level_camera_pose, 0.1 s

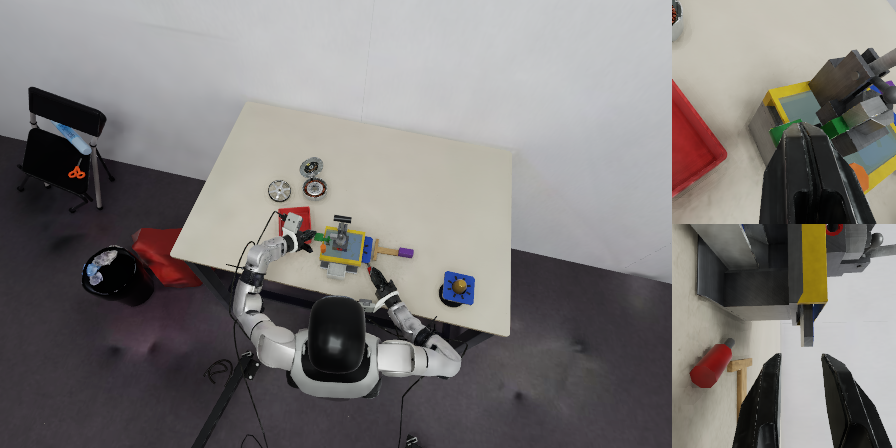R 141 1120 438, -48 2 88, 3 -100 4, 25. L -53 1047 541, 68 46 57, 74 -37 -57, 0. Camera 1193, 2 88 48, 100 -2 0
R535780359452502588503400504025 L487762385568546557574463443000

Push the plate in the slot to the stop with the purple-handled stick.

R538779359453504588531407520040
